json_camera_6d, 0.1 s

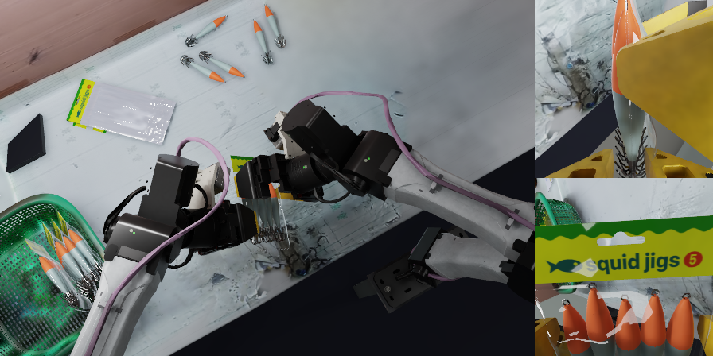R -9 22 910, -70 31 64, 69 6 72, 90. L -32 80 873, 68 6 73, 71 -30 -63, 19. Camera 1059, 0 -26 -97
{"right": {"position": [-0.009, 0.022, 0.910], "rotation": [-0.185, -0.949, 0.254, 0.688, 0.060, 0.724], "gripper": 0.090}, "left": {"position": [-0.032, 0.080, 0.873], "rotation": [-0.183, -0.952, 0.247, 0.713, -0.301, -0.633], "gripper": 0.019}}

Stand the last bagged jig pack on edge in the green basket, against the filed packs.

{"right": {"position": [-0.009, 0.022, 0.910], "rotation": [-0.185, -0.949, 0.256, 0.688, 0.060, 0.723], "gripper": 0.074}, "left": {"position": [-0.032, 0.080, 0.872], "rotation": [-0.183, -0.951, 0.249, 0.711, -0.302, -0.634], "gripper": 0.000}}
